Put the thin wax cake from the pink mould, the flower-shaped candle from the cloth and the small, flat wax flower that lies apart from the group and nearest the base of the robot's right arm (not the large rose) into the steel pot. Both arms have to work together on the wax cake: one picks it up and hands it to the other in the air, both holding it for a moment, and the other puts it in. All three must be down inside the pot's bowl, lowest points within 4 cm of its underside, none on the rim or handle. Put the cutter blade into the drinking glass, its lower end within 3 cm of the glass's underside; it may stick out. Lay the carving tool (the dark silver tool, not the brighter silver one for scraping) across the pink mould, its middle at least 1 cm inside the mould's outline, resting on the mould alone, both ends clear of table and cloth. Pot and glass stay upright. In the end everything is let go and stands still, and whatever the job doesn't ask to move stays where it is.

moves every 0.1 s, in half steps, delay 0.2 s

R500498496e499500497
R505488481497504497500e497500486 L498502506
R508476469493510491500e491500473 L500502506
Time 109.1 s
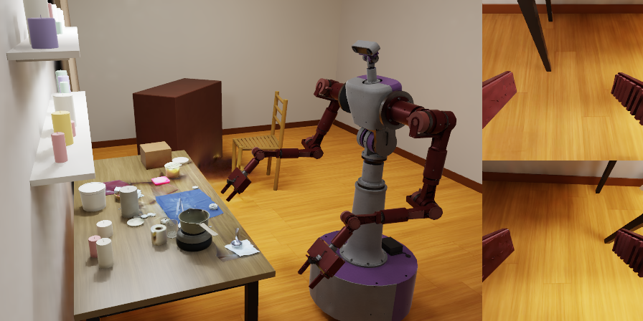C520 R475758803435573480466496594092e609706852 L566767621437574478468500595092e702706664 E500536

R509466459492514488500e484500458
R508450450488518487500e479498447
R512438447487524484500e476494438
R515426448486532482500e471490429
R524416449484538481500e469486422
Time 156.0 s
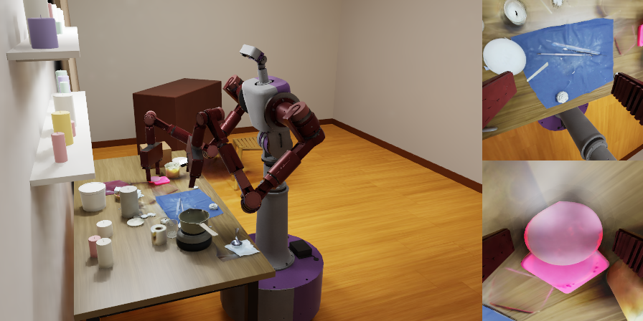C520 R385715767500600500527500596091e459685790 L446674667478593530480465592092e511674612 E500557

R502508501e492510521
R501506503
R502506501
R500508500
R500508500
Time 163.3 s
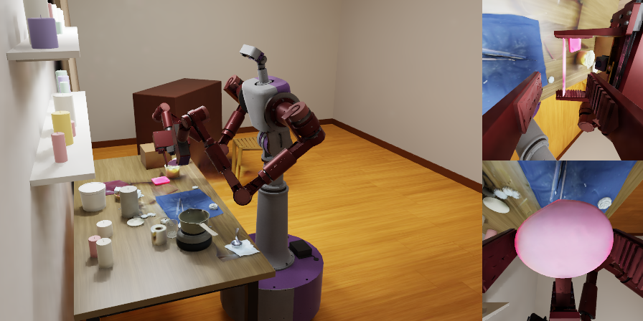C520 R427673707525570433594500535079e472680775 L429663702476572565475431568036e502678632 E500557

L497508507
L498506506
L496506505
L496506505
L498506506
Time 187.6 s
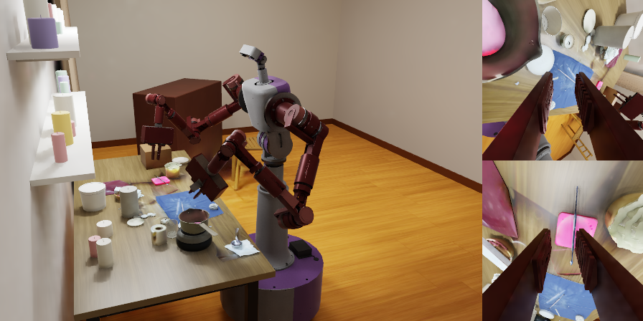C520 R388691773489597478579522558021e431680845 L453676632455576547438436545020e552681597 E500557

L446558659488562504500e390508559
L450560682483572506500e377500569
L461558699479578509500e371490581
L475554707476584512500e372480595
L489552703473588515500e375468604
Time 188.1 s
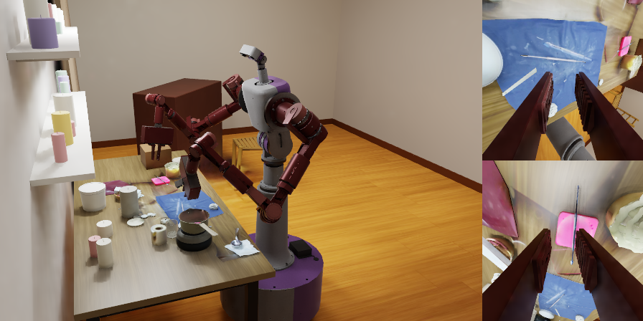C520 R388692773489597478579522558021e431680845 L441692671481581555476442578020e527682611 E500557

L501548693470588516500e383458611
L511542673467586519500e394448616
L515538651464584521500e409442615
L516534626464578521500e425440613
L514526599465570519500e441442604
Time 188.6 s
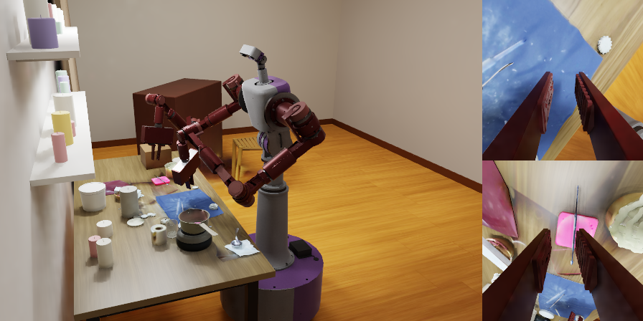C520 R388692773489597478579522558021e431680845 L440705721506594535552468579020e497673638 E500557

L509520576468560516500e456446592
L506514558473546513500e471456577
L502510539481534512500e481468555
L500504522489520507500e490482532
L500500506495506502500e497492514
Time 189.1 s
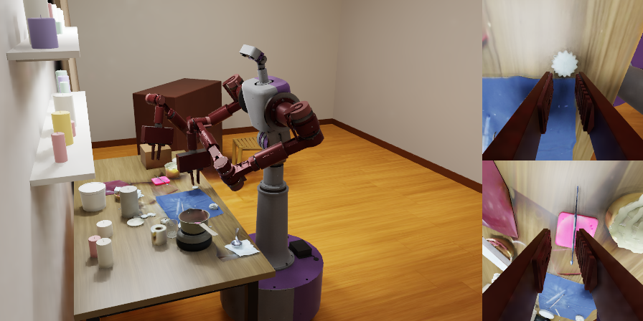C520 R388692773489597478579522558021e431680845 L444712743502600504590496543020e484660662 E500557

hold
hold
hold
hold
L497506503500500500530
L494510504500500500530
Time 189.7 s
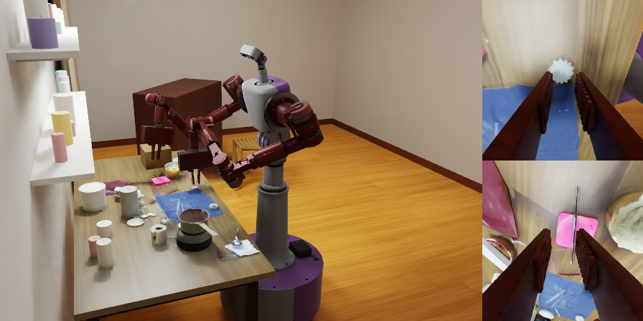C520 R388692773489597478579522558021e431680845 L444712744501600500593499537020e483658666 E500557

L494512504500500500510
L497510503e488480491
L497510503e485476490
L492506499
L497506503
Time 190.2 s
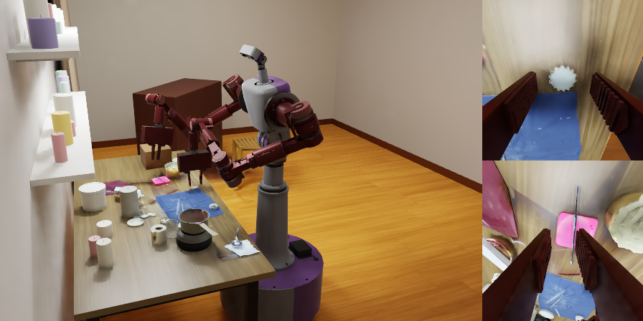C520 R388692773489597478579522558021e431680845 L442714745500600500593500537050e482656666 E500557

L497506501
L499506502e492482493
L500506500e489480489
L497506497
L500508500
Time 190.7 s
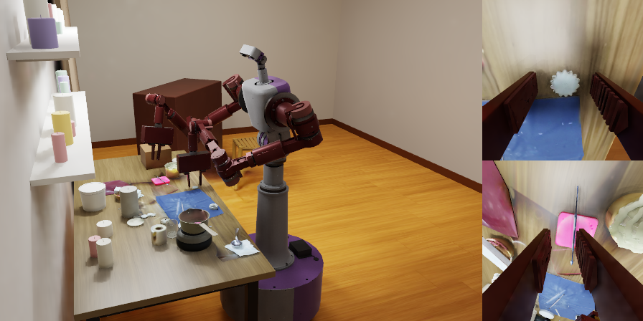C520 R388692773489597478579522558021e431680845 L442716746500600500593500537050e480653665 E500557

L502508501
L500504500e492486493
L500504500e490480492
L498506499
L500506500
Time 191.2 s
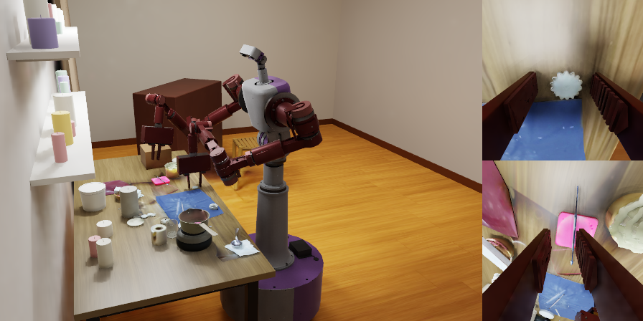C520 R388692773489597478579522558021e431680845 L441718746500600500593500537050e480652664 E500557

L500506500
L500508500
L500506500e493486495
Le493486495
hold
